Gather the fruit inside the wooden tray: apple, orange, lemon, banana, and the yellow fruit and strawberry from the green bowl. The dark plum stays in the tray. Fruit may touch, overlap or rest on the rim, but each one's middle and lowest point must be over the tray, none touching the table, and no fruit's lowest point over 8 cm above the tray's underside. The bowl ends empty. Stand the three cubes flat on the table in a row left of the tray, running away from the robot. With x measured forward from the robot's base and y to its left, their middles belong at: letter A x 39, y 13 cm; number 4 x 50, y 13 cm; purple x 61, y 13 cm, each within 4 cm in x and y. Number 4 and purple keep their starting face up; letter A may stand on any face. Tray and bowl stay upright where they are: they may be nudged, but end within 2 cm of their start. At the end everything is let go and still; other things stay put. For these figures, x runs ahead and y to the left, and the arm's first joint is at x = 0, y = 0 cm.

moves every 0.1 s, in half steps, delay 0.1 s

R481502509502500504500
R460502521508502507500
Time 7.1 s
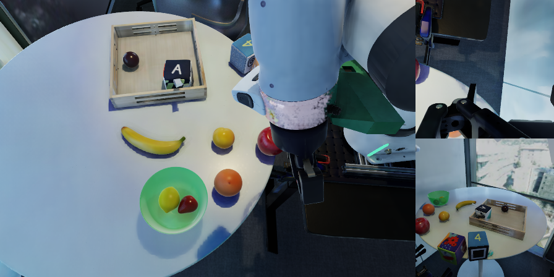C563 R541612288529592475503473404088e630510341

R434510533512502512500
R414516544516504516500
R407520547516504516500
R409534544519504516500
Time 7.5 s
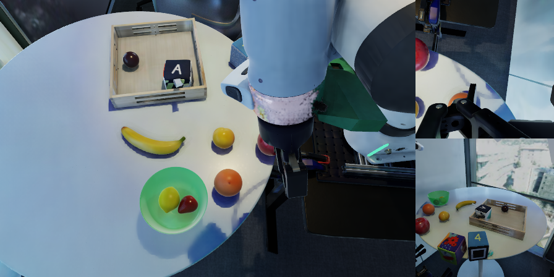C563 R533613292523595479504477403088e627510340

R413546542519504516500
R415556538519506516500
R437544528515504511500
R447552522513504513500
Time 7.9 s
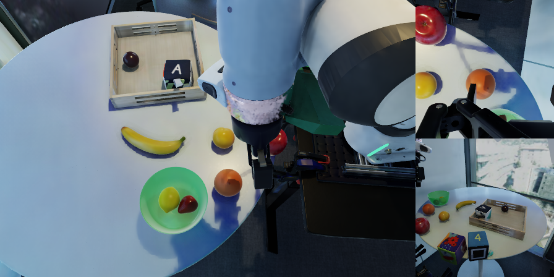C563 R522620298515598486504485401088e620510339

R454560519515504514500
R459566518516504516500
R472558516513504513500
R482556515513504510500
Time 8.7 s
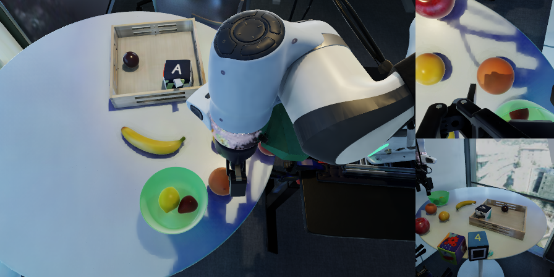C563 R513635301505600495503495400088e610511337

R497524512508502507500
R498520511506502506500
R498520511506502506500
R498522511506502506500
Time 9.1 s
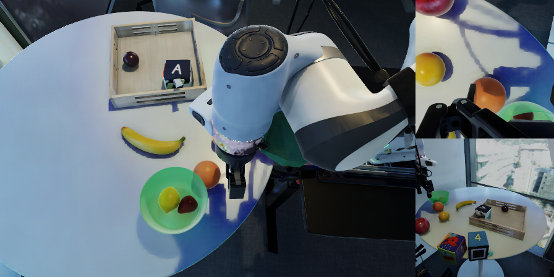C563 R513638301503600497503497400088e608511337

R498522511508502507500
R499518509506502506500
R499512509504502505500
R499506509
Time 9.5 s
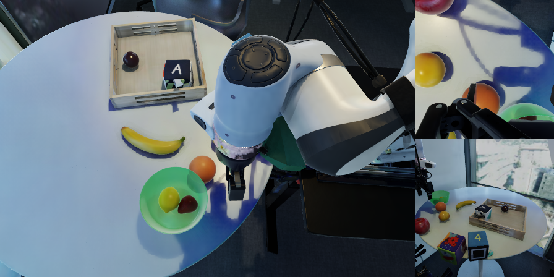C563 R513641301502600499503499400088e607512336

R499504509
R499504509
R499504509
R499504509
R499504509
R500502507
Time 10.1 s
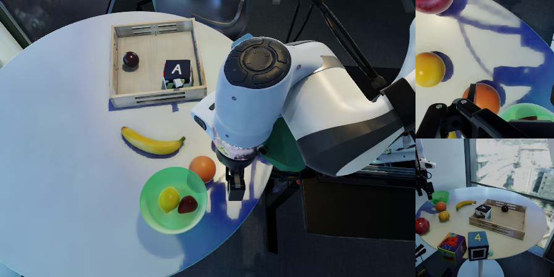C563 R512641301501600499502499400088e607512336

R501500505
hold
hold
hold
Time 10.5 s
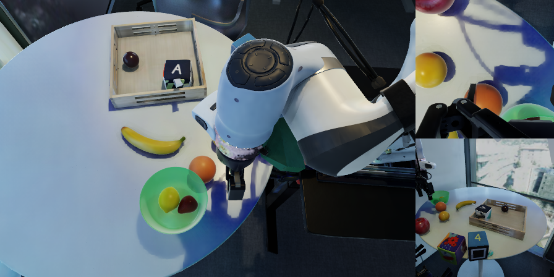C563 R512642302501600500502500400088e607512336

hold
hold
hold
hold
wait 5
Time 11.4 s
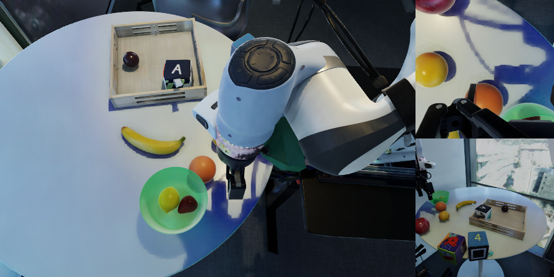C563 R513641302500600500502500400088e607512336

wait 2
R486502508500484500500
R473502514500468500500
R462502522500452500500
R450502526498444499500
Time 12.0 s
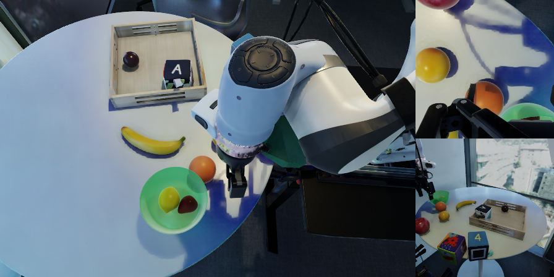C563 R512641304499600501512501401088e607512336

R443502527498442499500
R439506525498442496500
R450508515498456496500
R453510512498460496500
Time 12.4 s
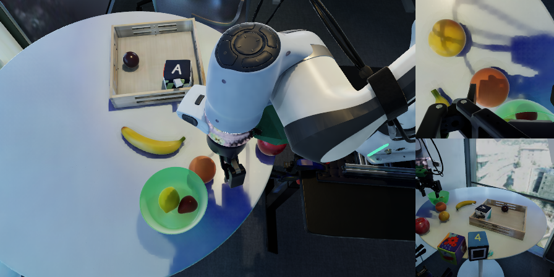C563 R507640308498600501535501406088e605512337

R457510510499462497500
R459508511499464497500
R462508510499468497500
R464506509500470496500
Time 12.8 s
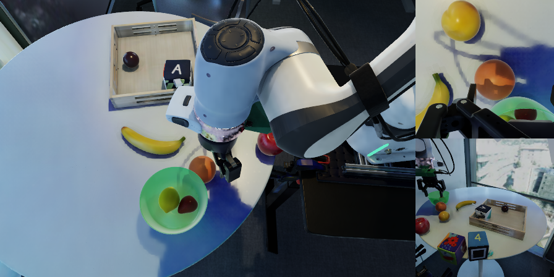C563 R502640310498600501551501414088e602513337

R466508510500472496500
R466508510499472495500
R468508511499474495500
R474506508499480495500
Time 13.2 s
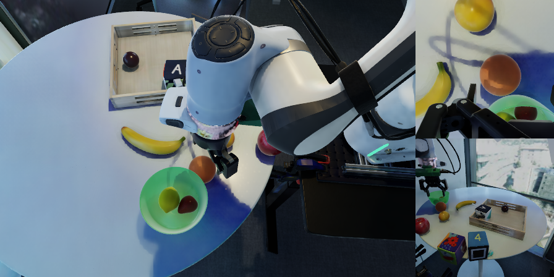C563 R500641311498600501560502420088e600513337

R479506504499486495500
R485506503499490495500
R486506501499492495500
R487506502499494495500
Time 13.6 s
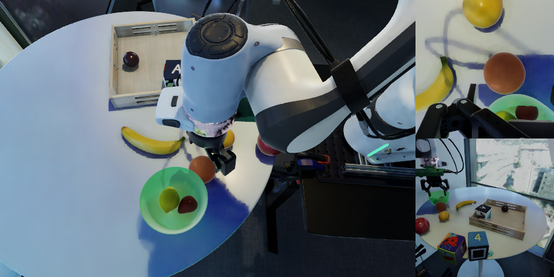C563 R498641312498600501564502423088e599513338

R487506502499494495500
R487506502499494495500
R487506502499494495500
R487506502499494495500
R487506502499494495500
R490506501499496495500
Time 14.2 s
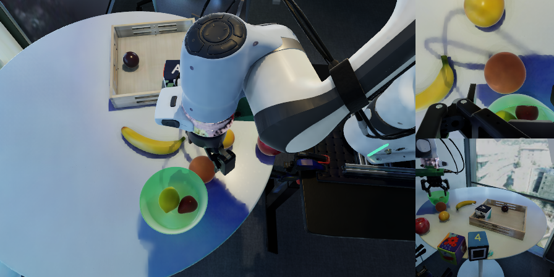C563 R498641312498600500564502423088e598514338

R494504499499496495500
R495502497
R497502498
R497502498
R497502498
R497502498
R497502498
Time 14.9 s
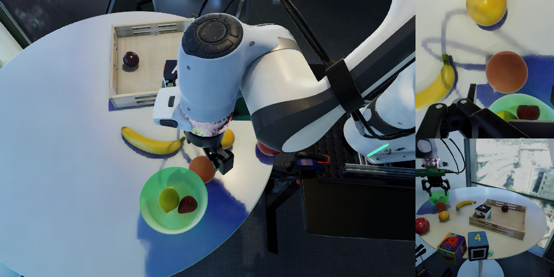C563 R497641312498600500565501424088e597514338

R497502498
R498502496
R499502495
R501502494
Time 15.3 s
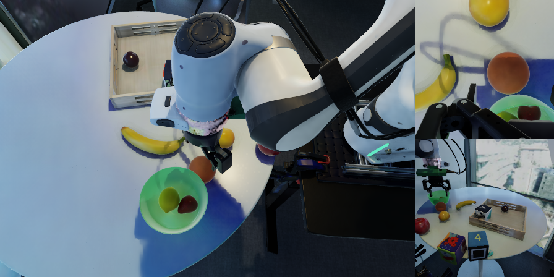C563 R497641313500600501566501425088e596514338

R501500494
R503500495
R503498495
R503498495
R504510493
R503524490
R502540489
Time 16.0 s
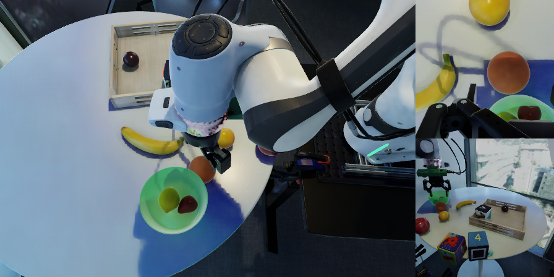C563 R496642312501600501566500425088e595515338

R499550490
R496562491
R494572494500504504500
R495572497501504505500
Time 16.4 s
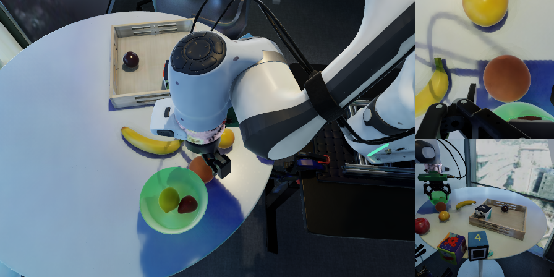C563 R497649311503600500566498425088e591516337

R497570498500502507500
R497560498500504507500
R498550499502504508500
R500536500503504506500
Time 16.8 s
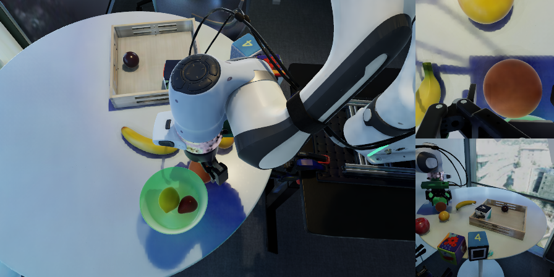C563 R497659311503600499567497425088e584519337

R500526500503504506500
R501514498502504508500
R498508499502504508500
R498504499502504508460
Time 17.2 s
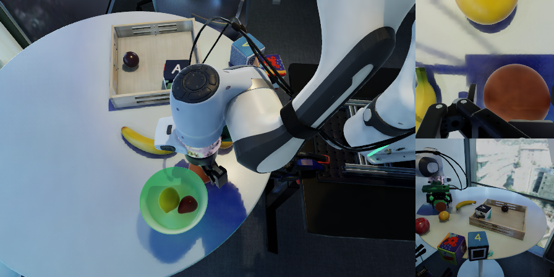C563 R497663311504600499567497426088e581521337

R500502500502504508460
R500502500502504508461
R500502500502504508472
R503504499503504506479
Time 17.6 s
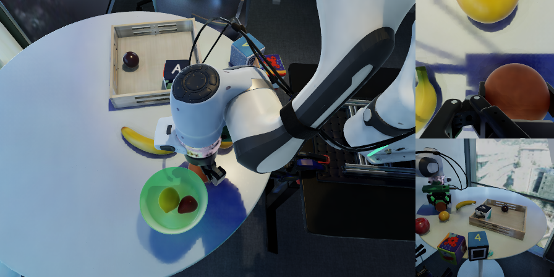C563 R496663311503600499567497426067e581521337

R503504499503504506480
R502478501503504506480
R502452501503504506490
R498410515503502506490
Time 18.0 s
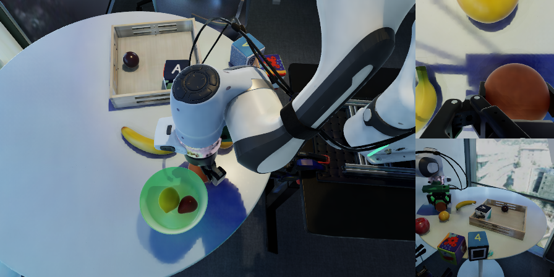C563 R496662311503600499567498426067e583520337

R498370531501498505490
R495356564501494505490
R492356593500490504490
R499398576498492503490
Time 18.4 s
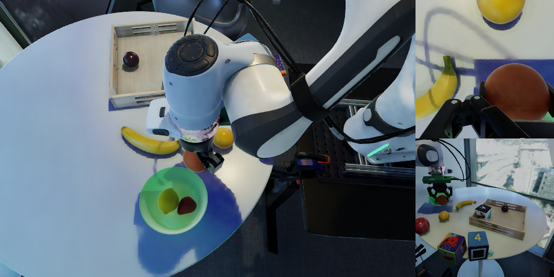C563 R493648316501600501569500427067e589517338

R506442545
R513478513
R515496495
R514500492
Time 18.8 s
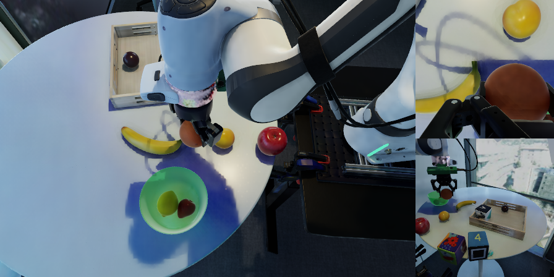C563 R492638324500600501571500429067e596514340

R513498494
R513498494
R513498494
R512498495
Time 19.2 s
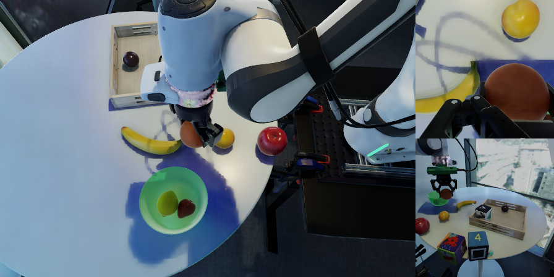C563 R492638324501600500571500429067e596514340

R512498495
R512498495
R512498495
R511498497
R507496500
R503494502
R501494503
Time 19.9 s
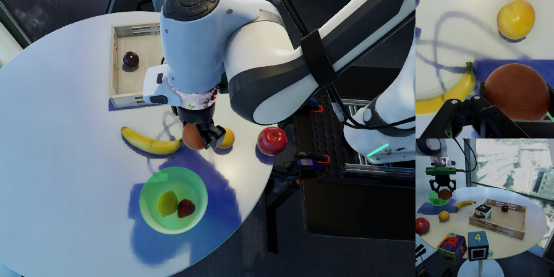C563 R494639323501600500571499429067e596514340

R500496504
R500496504
R500496504
R498498503
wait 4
R483500518502502501490
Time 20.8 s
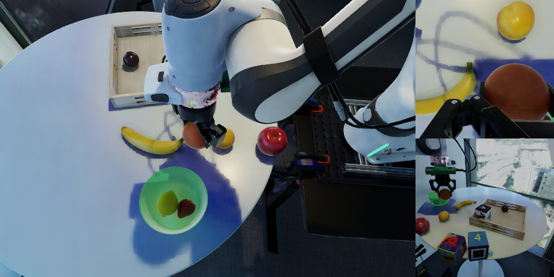C563 R494638323501600500571499429067e597514340

R468500535
R447500555
R430500568502502501490
R418504577500504500490
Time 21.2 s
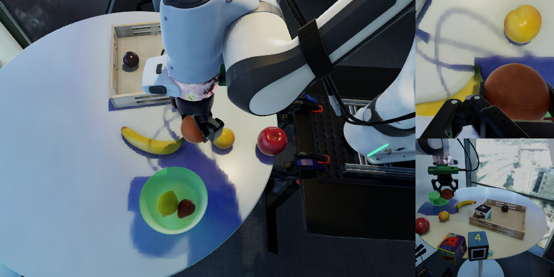C563 R492637328500600500570500428067e596514341

R432510557
R432512557
R430512556
R423510564503502495490
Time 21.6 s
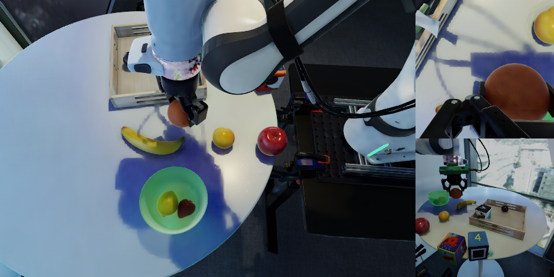C563 R483637338498600499568501427067e591516343

R434510557503502495490
R432512560503502495490
R431512566502502492490
R425512572502502492490
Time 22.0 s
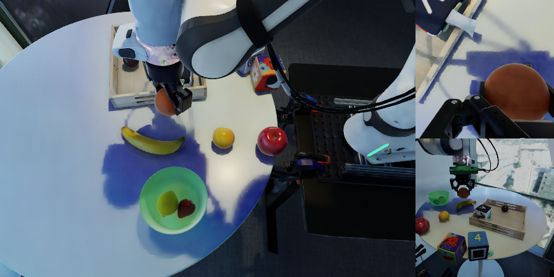C563 R474637347497600499567501426067e584519346

R436512562502502492490
R433514563504502493490
R429516565504502493490
R423516571504502493490
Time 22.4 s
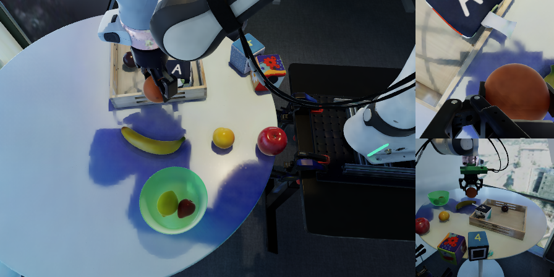C563 R467636355497600499566501425067e579522348

R436516562504500493490
R434520565502502492490
R433524567502502492490
R424526574501502494490
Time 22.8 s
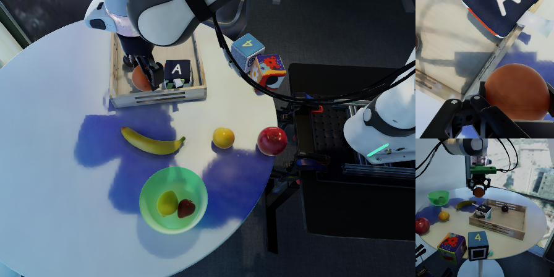C563 R459636364498600499565501424067e572527351

R436526562503502495490
R434534561503502495490
R434542561501502494490
R433546563502502492490
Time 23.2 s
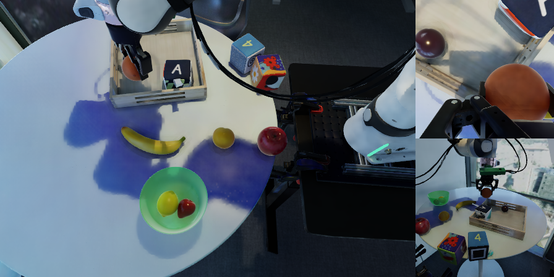C563 R451638373497600499564501423067e565533354

R433562563502502492490
R435576559501502494490
R449572544501502494490
R461580531501502494490
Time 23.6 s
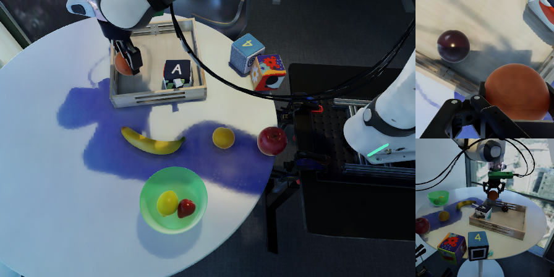C563 R444644382498600499563501422067e558541358

R471584518501500494490
R481582509503500495490
R483580506
R484568507
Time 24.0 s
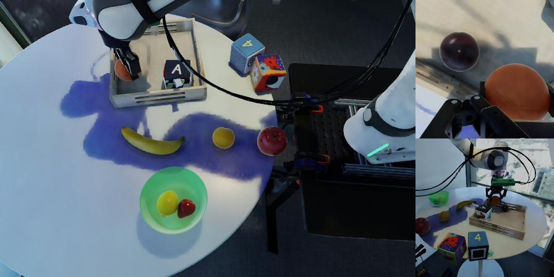C563 R441654384499600498562499422067e554549360

R484556507
R485542505504500498514
R485530505504500498514
R485524505504500500514
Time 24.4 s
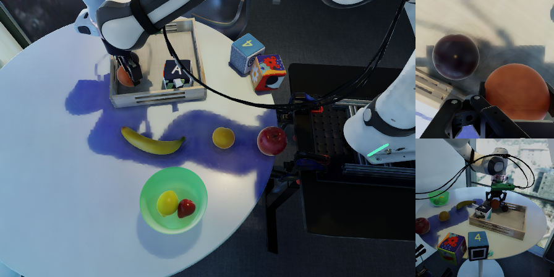C563 R441659384500600498562499422070e552552360

R488522505504500500508
R491500504
R492478502
R506442494
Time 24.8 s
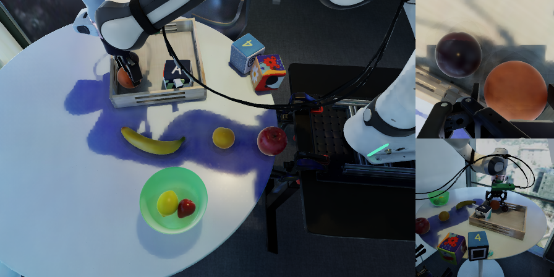C563 R440659384499600499562500422081e552551360

R524410484
R560402461504500493506
R593404441502502492506
R612434431502502492500
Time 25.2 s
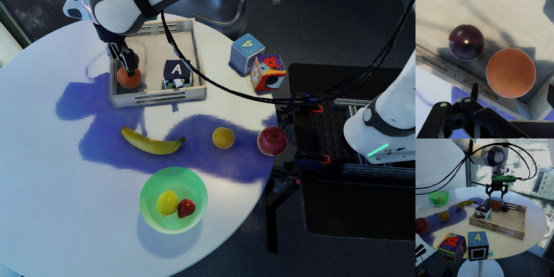C563 R440646383496600499563502422085e556545359

R620458429502504489500
R619478435502506492500
R589496455503508495500
R584502456504508498500
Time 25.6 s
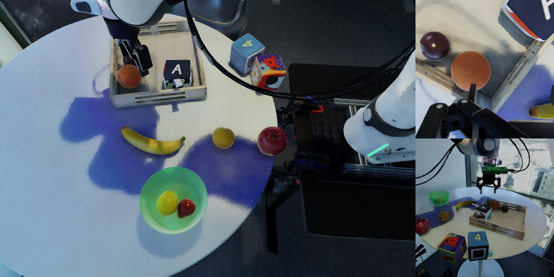C563 R453636373499600499564500423087e566532354

R583504454504508498500
R589504448504508498500
R594502442503508499500
R596502440503506499500
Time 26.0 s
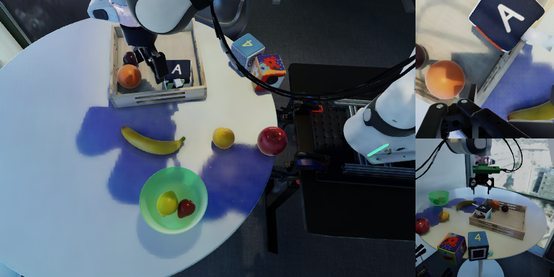C563 R464635367500600499563499422087e574525351

R598502439504506500500
R574502457504506500500
R571504458503508502500
R574506457503508502500
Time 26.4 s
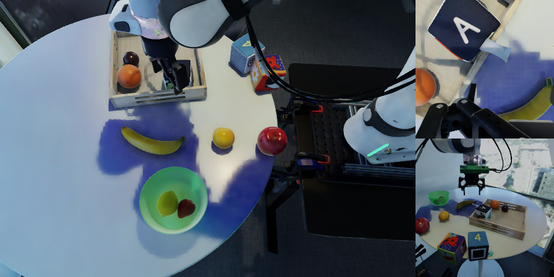C563 R475635359501600499563499422087e584519348

R582508451502508501500
R563506460503506499500
R565504457502506501500
R567504453503506502500
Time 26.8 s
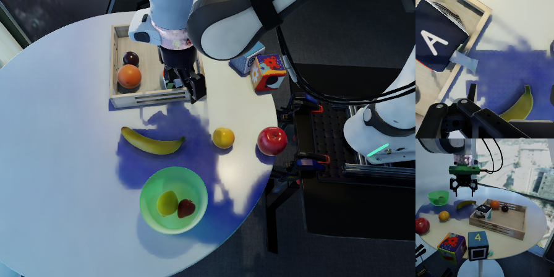C563 R485635353501600499562499422087e592516346

R577508448503508502500
R559506458503508502500
R562506458503506502500
R562506458501506503500
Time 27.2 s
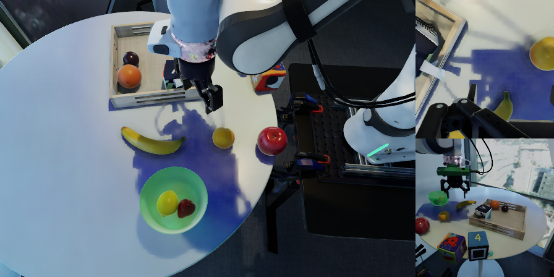C563 R495636346501600499561499421087e599513344

R563508456501506503500
R552506463501506503500
R543506467501506503500
R535508472501506503500
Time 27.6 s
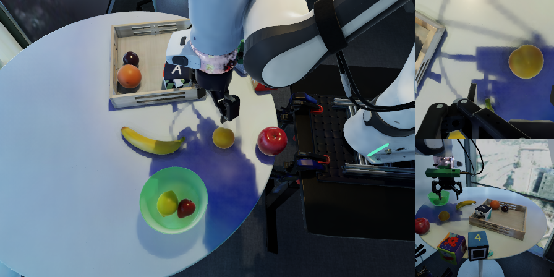C563 R503637341501600499561499421087e606511342

R530510473501508503500
R524510475502506501500
R520508477502506501500
R513504482501506503500
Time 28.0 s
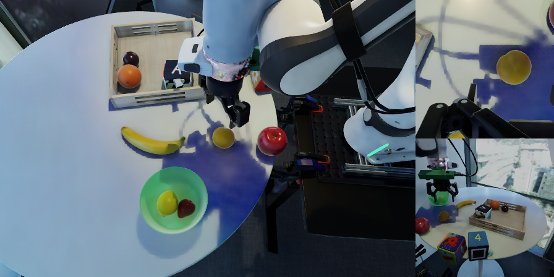C563 R508639338501600500561499421087e609511341

R509506484501506503500
R506510485501506503500
R507512483501506503500
R506512482
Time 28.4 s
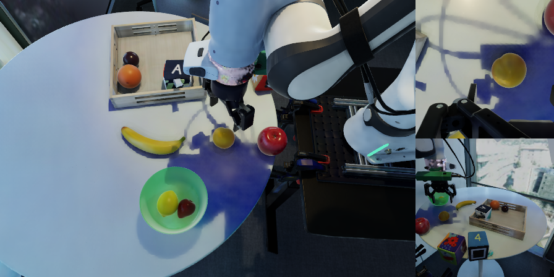C563 R510640337501600500560499420087e611511341

R502508485
R498504487
R497500489
R494500490
